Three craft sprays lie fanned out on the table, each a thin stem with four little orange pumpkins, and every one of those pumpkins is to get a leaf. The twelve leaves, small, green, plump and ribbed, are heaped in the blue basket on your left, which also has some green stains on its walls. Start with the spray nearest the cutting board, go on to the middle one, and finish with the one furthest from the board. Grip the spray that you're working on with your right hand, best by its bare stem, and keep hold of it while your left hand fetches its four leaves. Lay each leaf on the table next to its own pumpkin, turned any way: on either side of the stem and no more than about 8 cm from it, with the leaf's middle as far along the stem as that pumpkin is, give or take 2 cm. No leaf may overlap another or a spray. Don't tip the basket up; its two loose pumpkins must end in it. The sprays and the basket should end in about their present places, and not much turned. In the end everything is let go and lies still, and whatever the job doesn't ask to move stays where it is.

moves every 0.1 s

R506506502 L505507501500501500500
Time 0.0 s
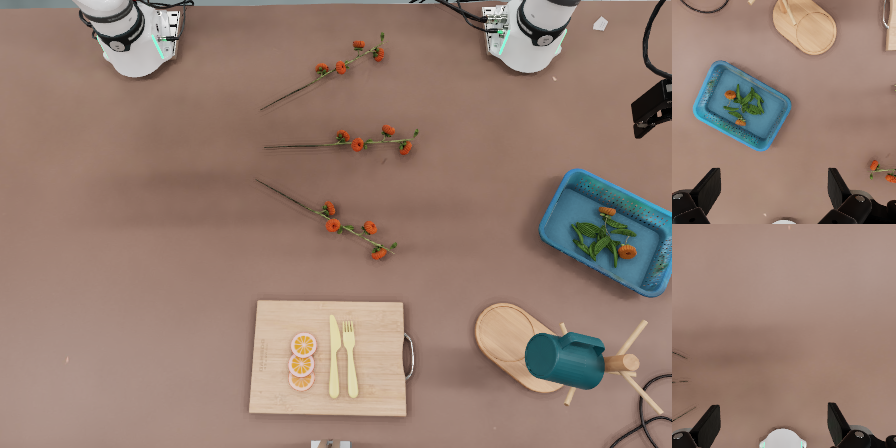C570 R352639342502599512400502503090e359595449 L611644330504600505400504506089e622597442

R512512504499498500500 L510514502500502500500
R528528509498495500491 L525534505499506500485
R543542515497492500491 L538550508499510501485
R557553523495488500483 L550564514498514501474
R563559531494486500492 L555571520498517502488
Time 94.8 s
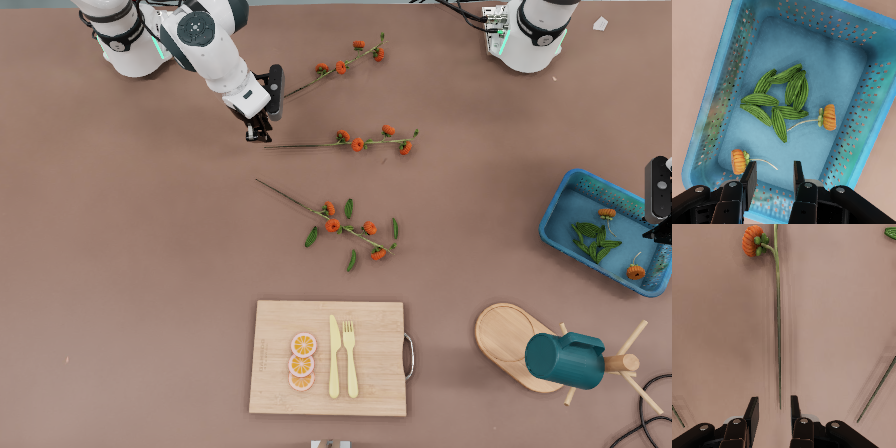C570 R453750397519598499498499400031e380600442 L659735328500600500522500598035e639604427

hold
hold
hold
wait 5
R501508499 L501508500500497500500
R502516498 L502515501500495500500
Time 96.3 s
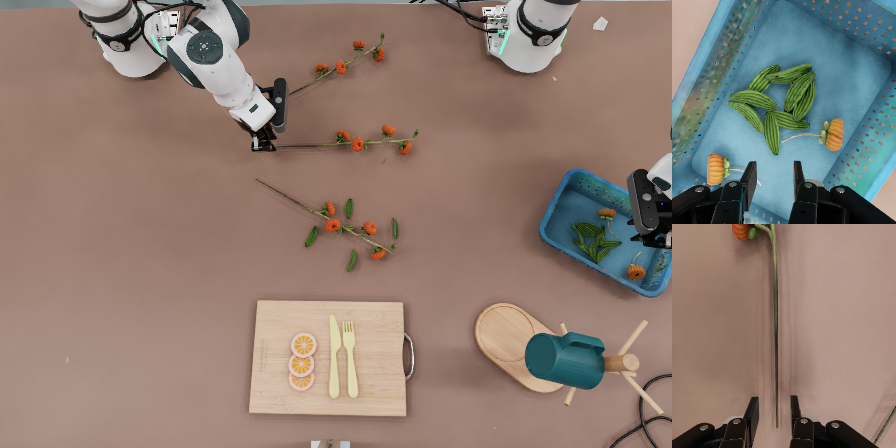C570 R454760396520598500499500400031e385605432 L659747330498600500506501600035e642608422

R506516499 L503550496
R505510499 L504538495
R503506499 L504528494
R502503499 L504520493
L505516492
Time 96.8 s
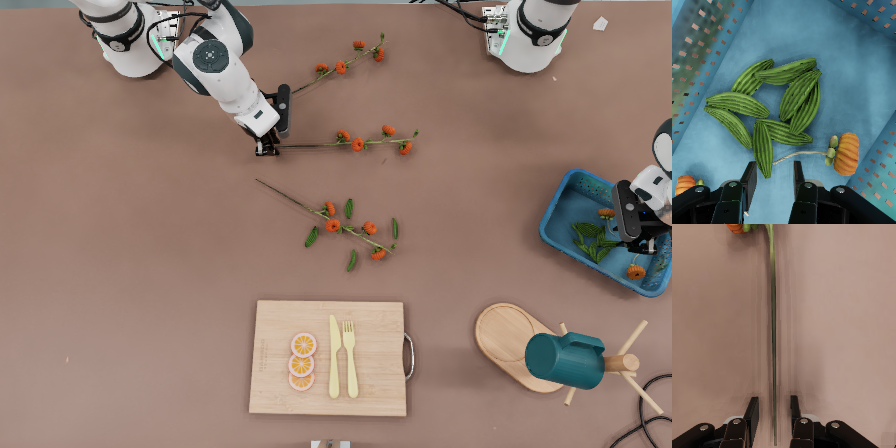C570 R456765396520598501498501400031e388608429 L659761332498600500504500600035e645613415

L505513492
L505513492
L504511492
L504510492
L504508492
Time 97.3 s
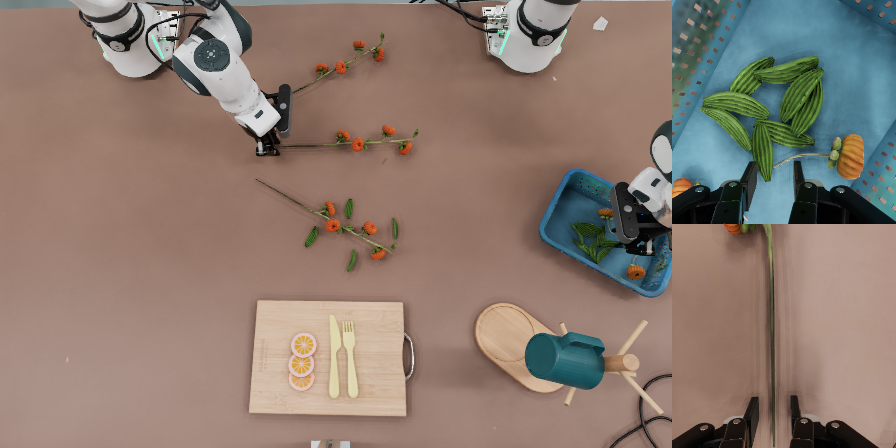C570 R456765396519598500498500400031e389608429 L659763331498600500504500600035e645615414

L504508493
L504508493
L503507494
L502506495
L501503497
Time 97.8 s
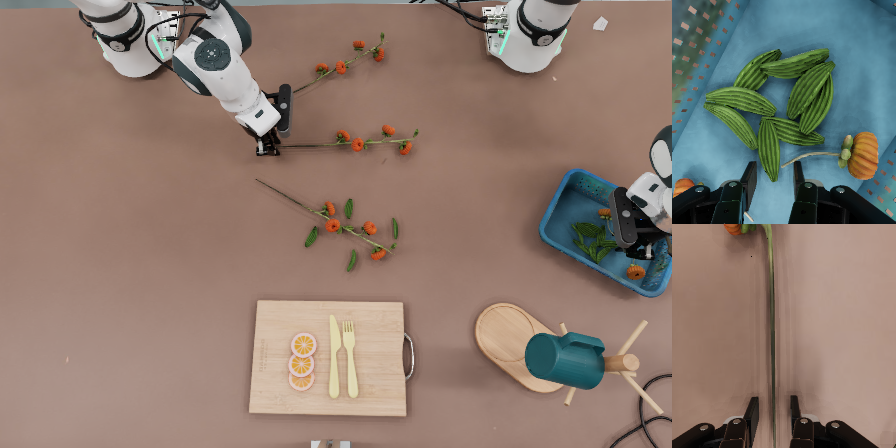C570 R456765396519598499498500400031e389608429 L660765329500600500504500600035e646616412

hold
L500498501
L500498502
L499498503
L499498503
L499498503
L499498503
L499498503
L499498503
R500499500500501500470 L499498503
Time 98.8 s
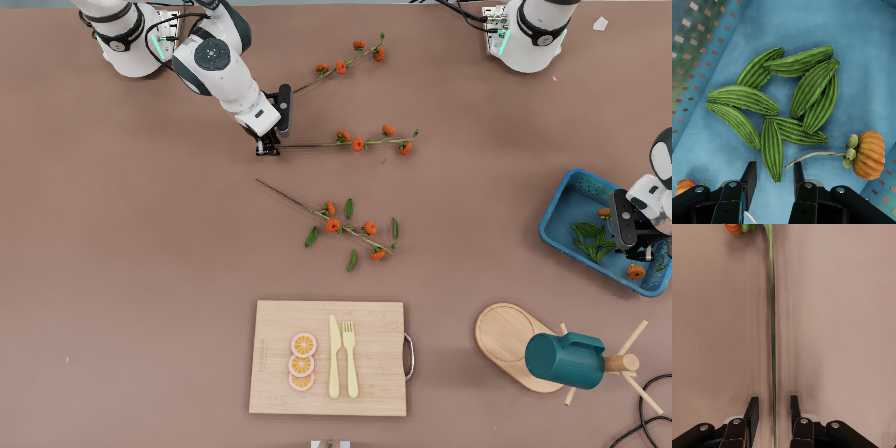C570 R456765396519598499498500400030e389608429 L660765329500600500504500600035e647617411

R500499500500501500470 L499497502
R500499500500501500472 L499497502
R499497501500500500489 L500497502
R499497501 L500497502500500500464
R499497501 L500498502500500500464
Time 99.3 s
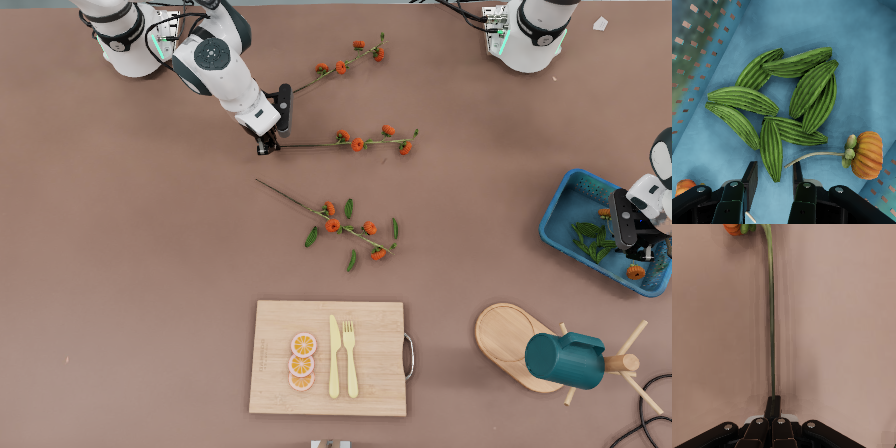C570 R456765396520598499498500400002e389608429 L660765329500600501505499600025e646617412

R499496501 L500498502500500501466
R499496501 L500499502500500501482
R499496501 L500500501500500501485
R499496501 L500501500500500501485
R499496500 L500501500500500500485
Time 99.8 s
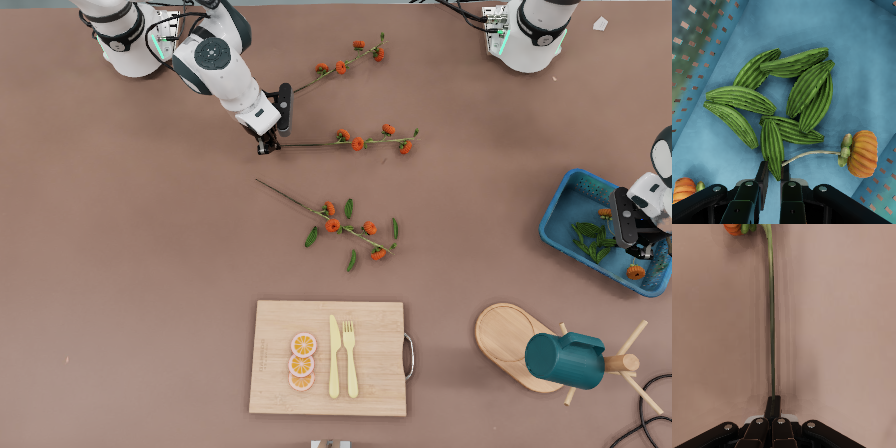C570 R457765396520598499498500400002e389608429 L660765330500600501504499600014e647616412

R498496499
R498497499
R498498499
hold
hold
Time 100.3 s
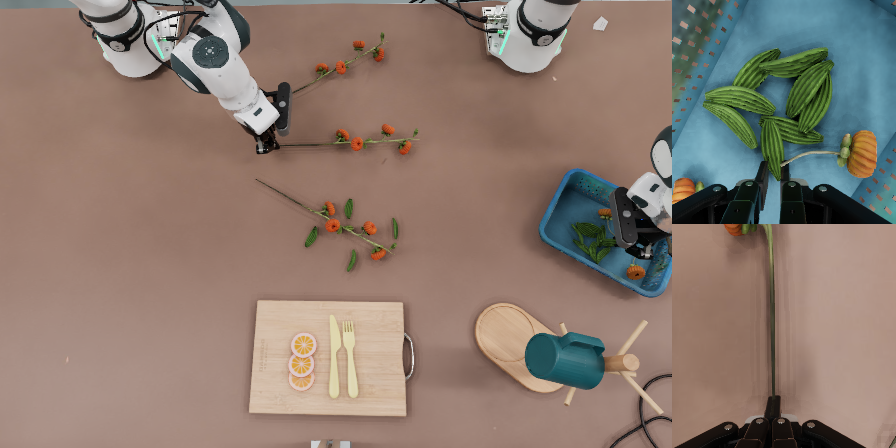C570 R456764396520598499498499400001e388608429 L660765330500600501504499600014e646616413

hold
L500491499
L500482499
L500462499
L500444500
L500440500
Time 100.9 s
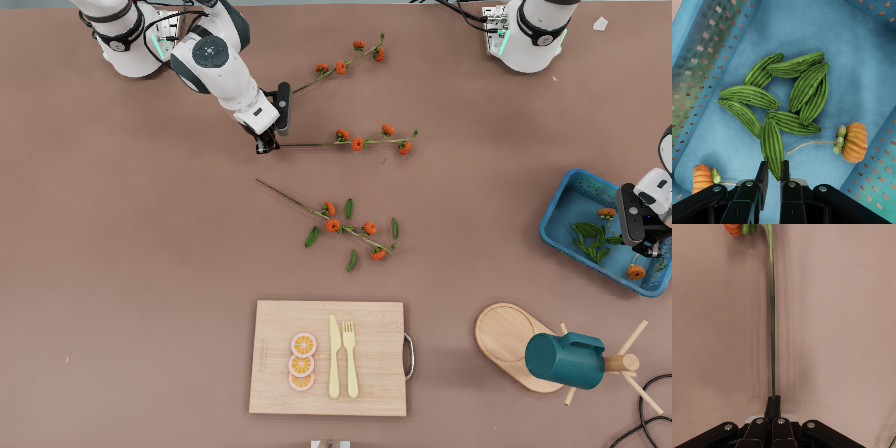C570 R456764396520598499498499400001e388608429 L660756329501600501505499600014e645613416

L499444502
L498461503
L497477504
L497491503500500503490
L497499502500500504490
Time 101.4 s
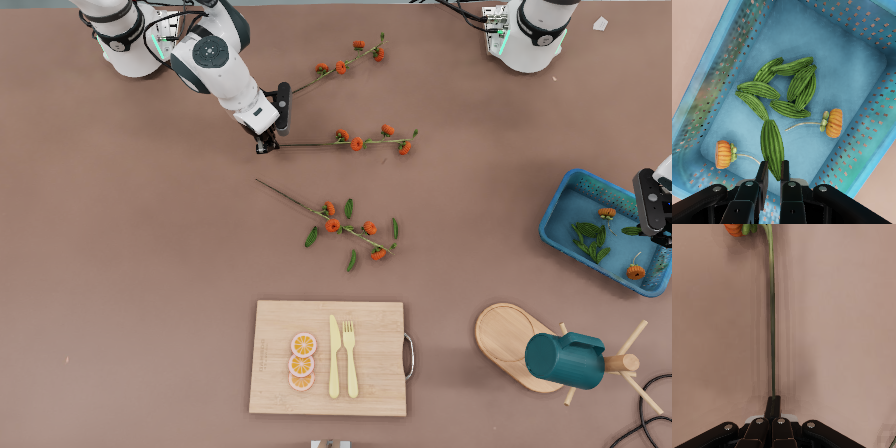C570 R456764396520598499498500400001e388608429 L661742329503600501505499600014e641606424

L497501500499500504490
L497501500499500504490
L497501499499500503490
L497500498499500503490
L497500498
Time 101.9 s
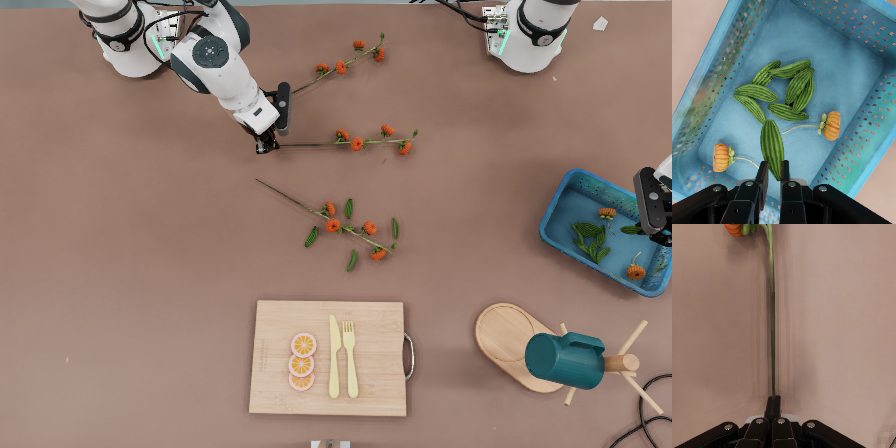C570 R456764396520598499498500400001e388608429 L660743330500600501505499600014e641606424

L498500498
L500500498
hold
hold
hold
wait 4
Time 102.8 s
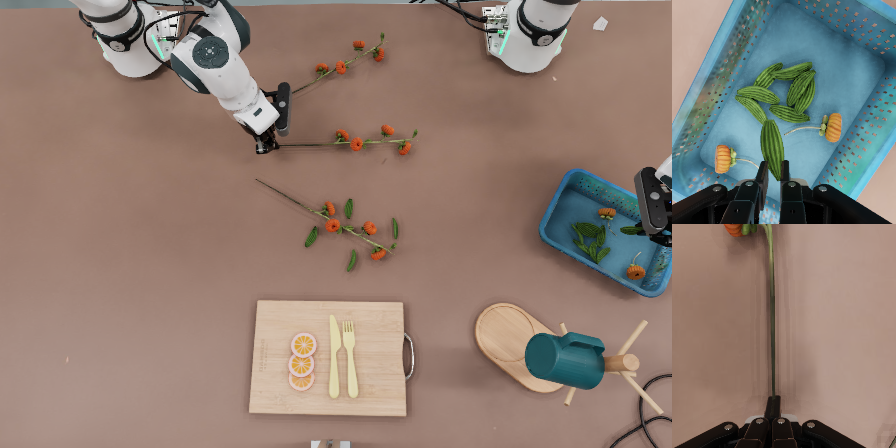C570 R456764396520598499498500400001e388608429 L660742330499600500505500600014e641606424

hold
L492500498
L484499497
L462498494500497500490
L444497493500493500490
L426495494501488499490
L416494497501485499490
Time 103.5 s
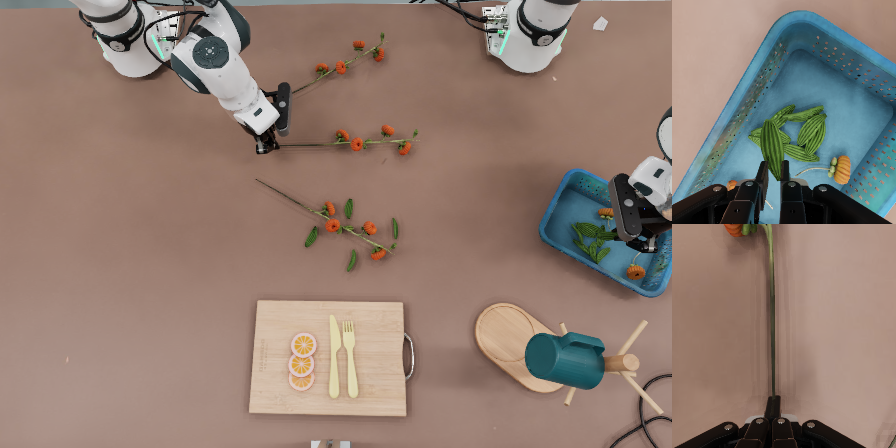C570 R456764396520598499498500400001e388608429 L643742326498600500499500600014e637606423

L414492503501482498490
L417491509501480498490
L422490517501478498490
L426490523501477498490
L429490530501476497490
